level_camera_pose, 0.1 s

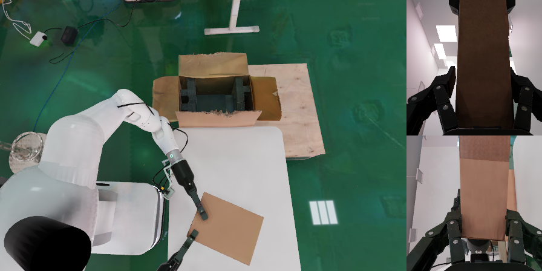R -30 909 -85, 60 1 80, -1 100 0, 46. L 7 908 -32, 47 0 -88, 0 100 0, 65. Camera 1122, 0 95 31, 100 0 0
R493727229560501580499600500046 L502727242547500412500600500065

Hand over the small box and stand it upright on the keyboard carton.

R493727229560500580499600500002 L501727242547500411500600499024
